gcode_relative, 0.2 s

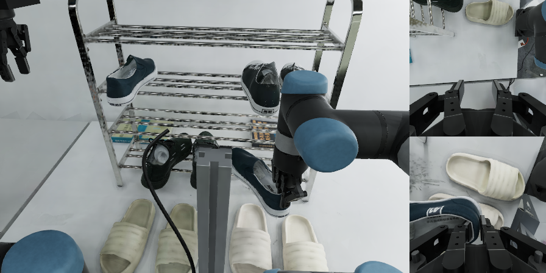R 214 -158 211, -2 -3 -100, -95 -30 3, 8. L 293 464 472, -3 -1 -100, -100 2 3, 42. Camera -244 -20 693, 82 9 -57, 10 -99 0

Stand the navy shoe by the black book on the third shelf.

T1 G91 G1 X-11.4 Y5.3 Z6.1 A-0.1 B-0.2 C2.1 S0.3
T2 G91 G1 X0.0 Y0.0 Z0.0 A0.0 B0.0 C0.0 S42.1
